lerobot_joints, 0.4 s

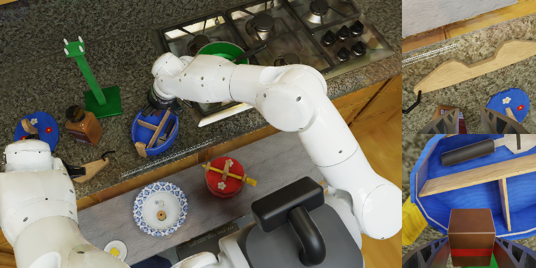R joints 37 -105 -62 -62 -7 -41 8, 575 98 95, 36 18 -91, -47 88 -1, 33. L joints -86 -66 111 -106 61 -34 23, 428 419 172, 37 9 -93, 26 95 19, 20. Camera 1 194 977, 42 -20 -89, -43 -90 0
{"right_j1.pos": 36.7, "right_j2.pos": -105.2, "right_j3.pos": -62.3, "right_j4.pos": -62.0, "right_j5.pos": -7.2, "right_j6.pos": -40.8, "right_j7.pos": 8.2, "right_grip.pos": 40, "left_j1.pos": -86.1, "left_j2.pos": -65.8, "left_j3.pos": 111.3, "left_j4.pos": -106.0, "left_j5.pos": 61.1, "left_j6.pos": -33.6, "left_j7.pos": 23.4, "left_grip.pos": 23}

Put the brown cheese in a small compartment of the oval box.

{"right_j1.pos": 35.6, "right_j2.pos": -104.5, "right_j3.pos": -60.9, "right_j4.pos": -60.5, "right_j5.pos": -7.9, "right_j6.pos": -41.3, "right_j7.pos": 8.6, "right_grip.pos": 28, "left_j1.pos": -86.1, "left_j2.pos": -65.8, "left_j3.pos": 111.3, "left_j4.pos": -106.0, "left_j5.pos": 61.1, "left_j6.pos": -33.6, "left_j7.pos": 23.4, "left_grip.pos": 23}
